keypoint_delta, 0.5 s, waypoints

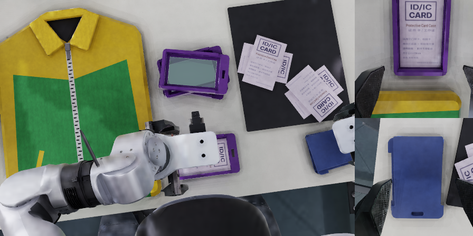R 273 947 109, -40 91 -13, -29 1 96, 67. L 7 946 77, 33 94 3, 14 -1 -99, 82. Camera 987, 0 99 15, 100 0 0

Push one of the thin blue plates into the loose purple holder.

R504516496501498495499500503
